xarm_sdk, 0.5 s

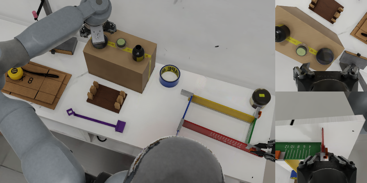R 419 -275 57, 4 71 -71, -100 6 0, 21. L 584 417 254, 31 16 -94, -49 87 -1, 87. Camera -80 18 1300, 42 15 -90, 34 -94 0
right.set_servo_cartesian([418.9, -274.6, 57.1, -179.7, 45.2, -93.1])
right.set_gripper_position(177)
left.set_servo_cartesian([584.0, 416.5, 253.5, -179.2, 20.3, -150.1])
left.set_gripper_position(727)

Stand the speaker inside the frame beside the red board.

right.set_servo_cartesian([419.1, -274.8, 57.1, -179.7, 45.2, -93.1])
right.set_gripper_position(0)
left.set_servo_cartesian([590.9, 422.3, 214.6, -179.5, 20.0, -150.1])
left.set_gripper_position(733)
